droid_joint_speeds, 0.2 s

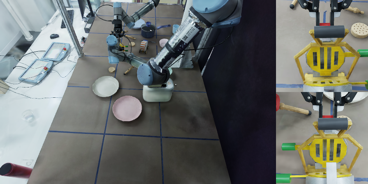R joints 49 -46 61 -26 139 -11, 597 -87 140, -2 62 -78, 100 4 0, 23. L joints -46 -135 -62 -154 -134 4, 588 61 139, 2 -62 -79, -100 -3 0, 23. Camera 371 1121 1008, 1 -57 -82, -100 -4 1

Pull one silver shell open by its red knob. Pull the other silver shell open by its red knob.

[0.00, 0.00, -0.01, 0.01, 0.00, 0.00, 1.00, 0.00, 0.00, 0.00, 0.00, 0.00, 0.00, 1.00]
